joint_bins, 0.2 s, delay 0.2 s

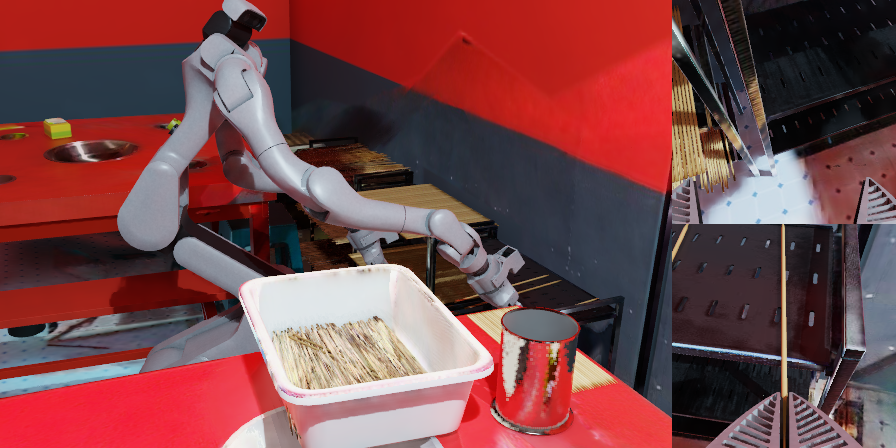R joints -18 -31 -32 -59 21 -35 26, 707 -240 -121, 58 31 -76, 48 -88 1, 3. L joints 68 0 -1 -103 1 54 0, 442 243 -248, 52 2 -85, 2 -100 -2, 119. Base. Head -29 39. Camera 186 -2006 786, 3 94 -34, 100 -3 0

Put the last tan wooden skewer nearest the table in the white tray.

122 122 134 110 130 123 126 0 128 128 128 128 128 128 128 252 128 128 128 128 128
